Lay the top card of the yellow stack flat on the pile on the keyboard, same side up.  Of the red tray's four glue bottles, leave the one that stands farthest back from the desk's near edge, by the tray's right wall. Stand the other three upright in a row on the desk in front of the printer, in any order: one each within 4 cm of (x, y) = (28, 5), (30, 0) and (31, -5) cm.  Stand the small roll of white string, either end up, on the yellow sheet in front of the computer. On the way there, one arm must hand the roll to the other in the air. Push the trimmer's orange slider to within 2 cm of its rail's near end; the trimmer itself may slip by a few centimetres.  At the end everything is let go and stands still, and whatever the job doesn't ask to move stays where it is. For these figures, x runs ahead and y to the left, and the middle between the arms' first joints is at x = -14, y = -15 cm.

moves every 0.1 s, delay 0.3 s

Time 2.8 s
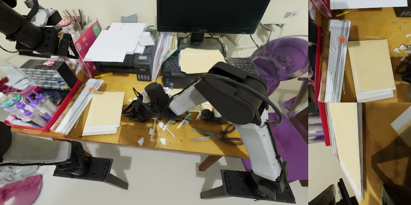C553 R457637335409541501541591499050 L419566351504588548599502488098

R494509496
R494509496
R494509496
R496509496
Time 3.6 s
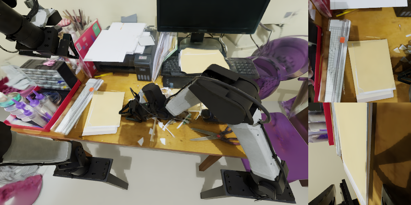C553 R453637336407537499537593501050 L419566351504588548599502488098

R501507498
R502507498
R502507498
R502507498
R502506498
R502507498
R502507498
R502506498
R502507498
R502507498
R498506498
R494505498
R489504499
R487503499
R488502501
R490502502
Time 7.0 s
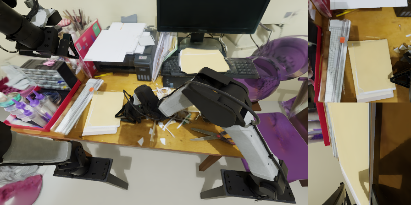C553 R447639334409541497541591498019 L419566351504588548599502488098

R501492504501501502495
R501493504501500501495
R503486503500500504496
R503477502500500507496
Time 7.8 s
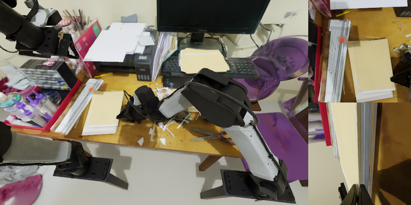C553 R447639334407538499538593500005 L419566351504588548599502488098

R501458502499498510500
R502468501499498507500
R502470501501498506500
R501471501501498505499
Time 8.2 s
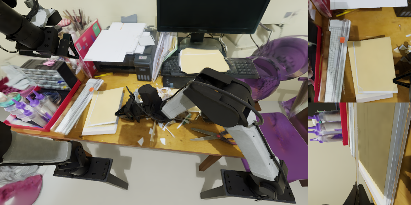C553 R447631334404526500526596498001 L419566351504588548599502488098

R502471501502498505499
R501471501502497505499
R500474501502497505499
R499480500502498504499
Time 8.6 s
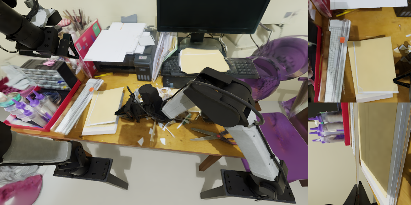C553 R447630334403526500526597496001 L419566351504588548599502488098

R499489499502498502499
R499495499
R499497500
R499498501
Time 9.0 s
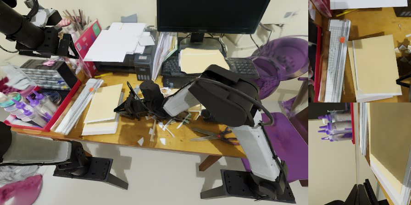C553 R447624335403522499522597497001 L419566351504588548599502488098

R499498502
R499498502
R499497502
R499498501
R499497502
R499497502
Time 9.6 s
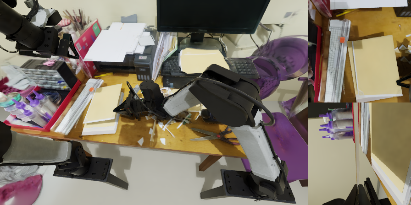C553 R447624334402522498522597497001 L419566351504588548599502488098

R499497502
R499497501
R499498501
hold
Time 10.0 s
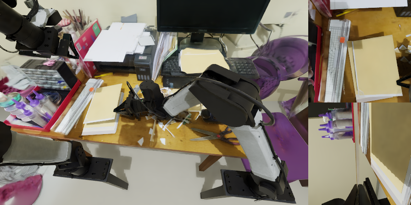C553 R447624334403522498522597498001 L419566351504588548599502488098

hold
hold
hold
hold
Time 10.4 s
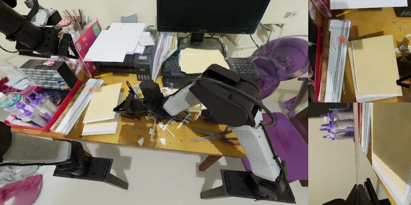C553 R447623334402522498522598499001 L419566351504588548599502488098

R503492500500503501499
R507483501500504501499
R521467499500513501499
R536461498498522501499
R549467497496534500499
R555476498496542499499
R558487497494547498499
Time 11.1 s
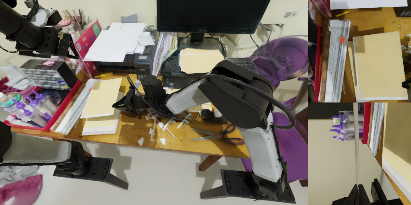C553 R452611334402518507518598501001 L419566351504588548599502488098

R560492499494551498499
R567494505494553498499
R575495510495555498499
R586496518497556499499
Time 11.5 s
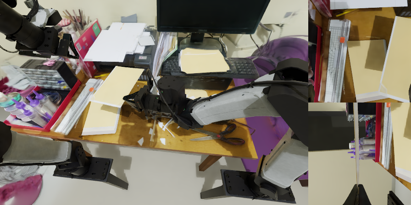C553 R466598331409516539515599496001 L419566351504588548599502488098

R593498522498556499499
R598504527498552499499
R599508529498548499499
R596512533499543499499
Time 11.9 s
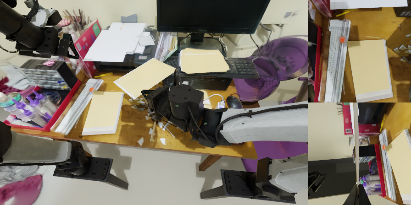C553 R486590332438517577511599487001 L419566351504588548599502488098

R595515537499540499499
R580522543498533498499
R566526549498526497499
R541533557498517496499
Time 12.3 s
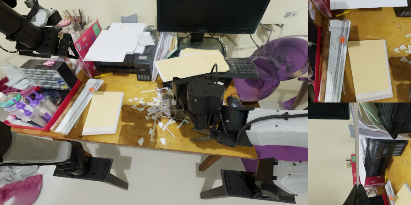C553 R515585343479515597502599485001 L419566351504588548599502488098

R520538562496509495499
R502536565496501495499
R494531566497498496499
R491531554497496496499
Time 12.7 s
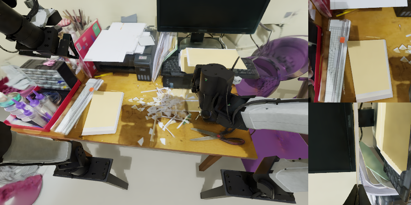C553 R537588361510512599496599488001 L419566351504588548599502488098

R490533542496496496499
R492534528496496496499
R493535521496497497499
R495535515496497497499
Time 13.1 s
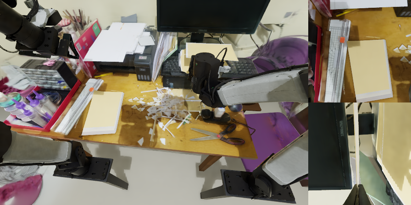C553 R538594382513511599497599489001 L419566351504588548599502488098

R495535513496498497499
R496529509496498497499
R496525505496499497499
R497520503496499498499
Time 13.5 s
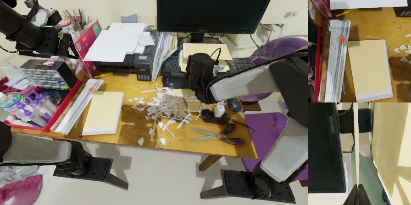C553 R537598388511511599497599490001 L419566351504588548599502488098

R498520502496499498499
R498521502496499498499
R498521502496499498499
R499518501496500498499
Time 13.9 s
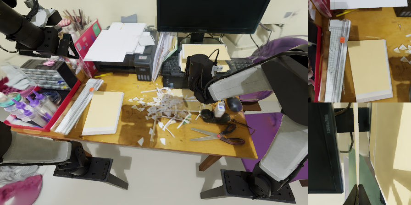C553 R536599389510511599498599489001 L419566351504588548599502488098

R500510500
R500504500
R500503500
R500503500
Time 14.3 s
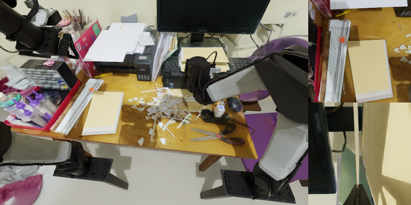C553 R536603389510514599499599486001 L419566351504588548599502488098

R500502500
hold
hold
R500502500500500500514
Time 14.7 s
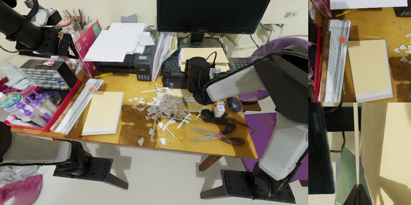C553 R536604389510514599500599486001 L419566351504588548599502488098

R500501500500499500513
R500501499500499500509
hold
hold
hold
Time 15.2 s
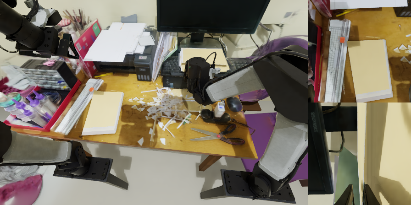C553 R536605389510515598500599485013 L419566351504588548599502488098

R500501495496500501500
R500503490491500501500
R499500483486500503500
R497497477484500505500
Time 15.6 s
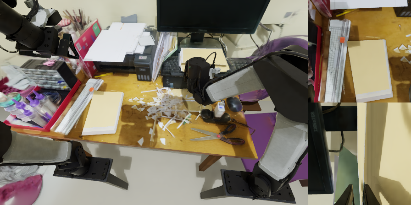C553 R536606389510516598501599484013 L419566351504588548599502488098

R494481471488498505500
R490466466492495506500
R488454465498490502500
R490443468504487499500
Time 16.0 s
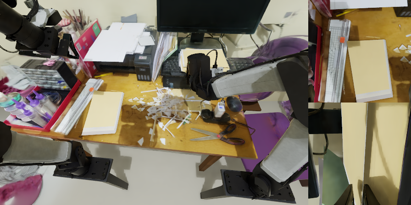C553 R538607384511534593502594466013 L419566351504588548599502488098

R494454473508482488509
R498471475508477476509
R501487476508474466512
R502490477509472460508
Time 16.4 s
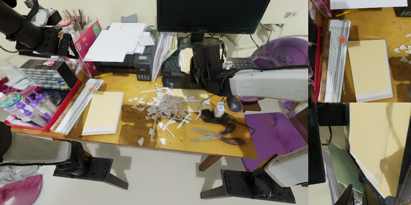C553 R536594374503537593505593462015 L419566351504588548599502488098

R504487479511471458511 L491505496500499500500
R503485479512470457508 L482510492499497500500
R502485479512470457511 L462523483498495500486
R500486478512469457508 L449530476499495499486
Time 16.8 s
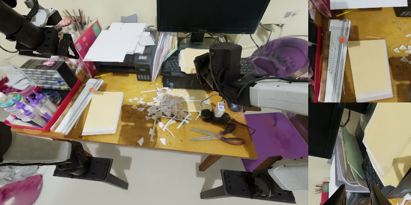C553 R538587367488529595544587479032 L418566351504588548599502490098

R499488477512468457511 L440536470499495499483
R499488476513468458508 L440538470499497499489
R498486476514467459511 L440540471499499499484
R497481476515466460508 L438541471500500499489
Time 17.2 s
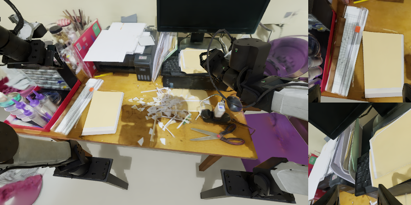C553 R541582363475527593574567501044 L402574345497589545600501503082

R495475479516467463509 L441541474500500499486
R494467481518469467506 L445541477499501498491
R493470485517475475505 L463530484500503498492
R494475488514480482500 L476522490501503499500
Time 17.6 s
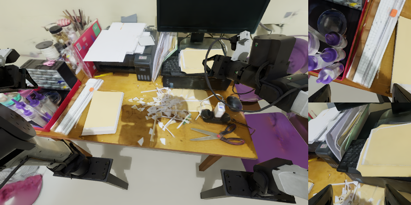C553 R544582356459537583590528532059 L375589332491590542598501518059

R495482492510487489500 L491511497502504499500
R496485495508492494500 L499506500502504499500
R496486496506495498500 L503505502502503498500
R498487497504497500500 L503504502502502498500
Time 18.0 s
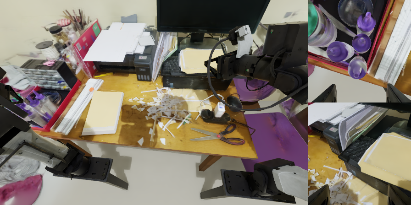C553 R544578353450539578586507551063 L364596327491591540598501520052

R499487497504498500500 L503504501502502498500
R499488498503499501500 L503504501501502498500
R499489498 L502503501
R499493498 L501502501
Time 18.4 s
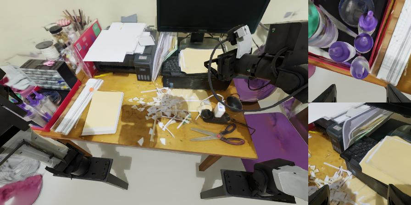C553 R543577352448538576583502556063 L363597326491591541598501518052

R500497499 L501502501
hold
hold
hold
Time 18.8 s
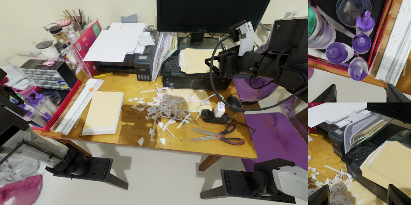C553 R543574352447536577583501556063 L364597327493591541599500517052

hold
L501503501500495500500
L502506502500490500500
L501508503499482499500
L500506502499475500500
L499509501498473500500
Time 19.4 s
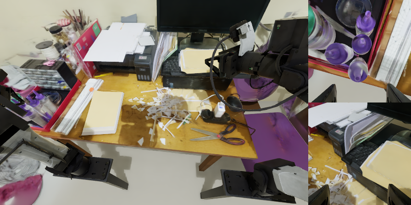C553 R543574352447536577582501557063 L363599327493591542598499518052

L499513497498473499500
L499525495498479499500
L499534494498486499500
L500531495498492500500
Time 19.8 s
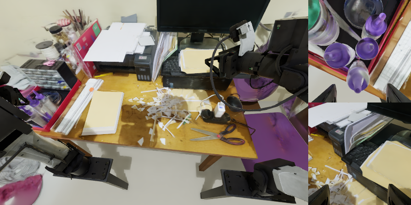C553 R543574352447536577582501557063 L363604329486591540593499536052

L500524497498495501500
L497515499499496502500
L497510500499497503500
L498505500499498502500
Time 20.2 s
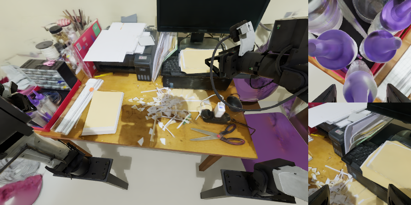C553 R543574352447536577583501556063 L362615328482591537588498548052

L499503500
hold
hold
hold
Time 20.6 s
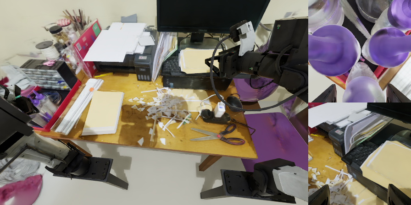C553 R543574352447536577583501556063 L362618328480590538587499549052

hold
hold
hold
hold
hold
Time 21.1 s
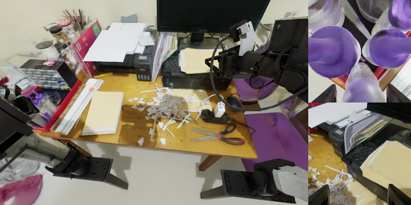C553 R543574352447536577583501556063 L362618328480591537587499549052

hold
L500499500500500500460
L500499500500500500460
L500499500500500500469
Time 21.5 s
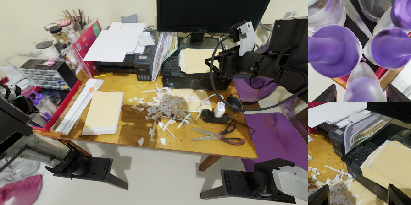C553 R543574352447536577583501556063 L362618328479591536587500550052

L500499500500500500468
L500499500500500500468
L497484502501500501490
L494469504502500503490
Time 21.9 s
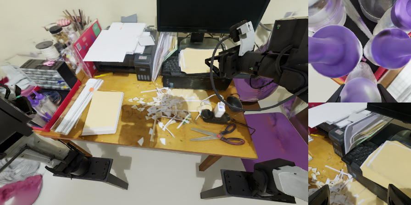C553 R543574352447536577583501556063 L362618328479591536587500550032

L497453504503501504490
L500441505504501505490
L525450503504503505490
L549463502504505505490
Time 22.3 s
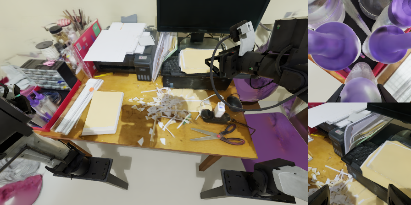C553 R543574352447536577583501556063 L362615327481592534587499550032

L566476507504505504490
L573490510502503501490
L566499516500500499490
L556503520499497499490
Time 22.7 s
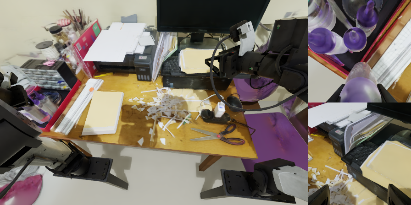C553 R543574352447536577583501556063 L374603329481591537590501544032

L549503522499494499490
L547503523499493500490
L550503527500492501490
L553501533501492502490
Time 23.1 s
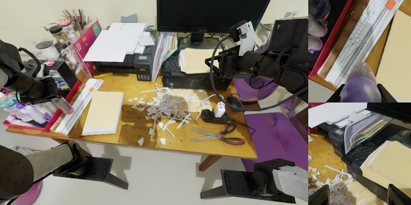C553 R543574352447536577583501556063 L399602337486591539595500533032

L558496539503492502490
L561490546506491502490
L565489550508491501490
L566490551508491500490
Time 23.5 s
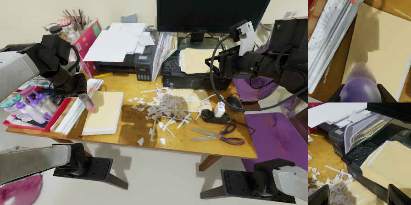C553 R543574352447536577583501556063 L423607347488594533596503527032

L567490552508493500490
L569490553508494499490
L570490552508496499490
L570492550507497499490
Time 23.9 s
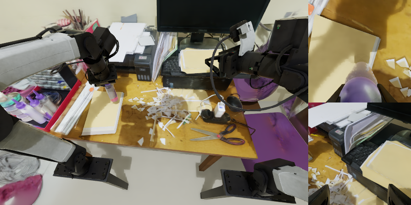C553 R543574352447536577583501556063 L445608360486593534596504528032

L564495544506498500490
L557498540505498500490
L539509530504498501490
L524518523503497501490
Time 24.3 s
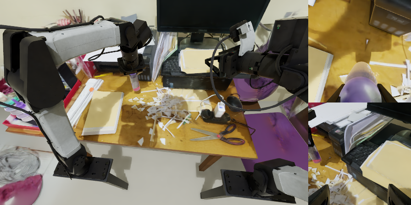C553 R543574352447536577583501556063 L473609378487592537596502527032

L510520515503497501490
L506516514504498500490
L503507510505498500490
L498506505503499502490
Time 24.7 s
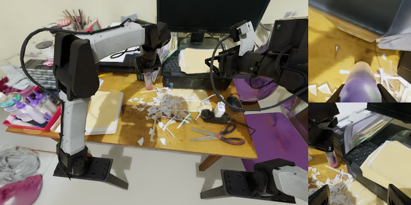C553 R543574352447536577583501556063 L484616383486592536596503527032

L496505503501499503490
L496503503501499503490
L497502503
L497501503
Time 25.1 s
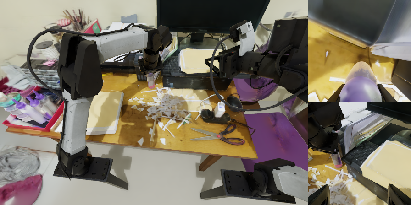C553 R543574352447536577583501556063 L486619386488591539596500528032

L497500503
L497500503
L497500503
L498499502
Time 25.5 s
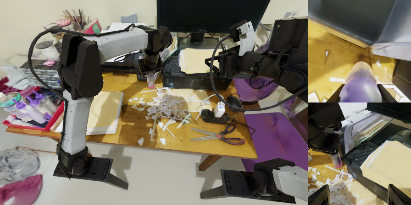C553 R543574352447536577583501556063 L486619386488591539596501528032

L499499501
hold
hold
hold
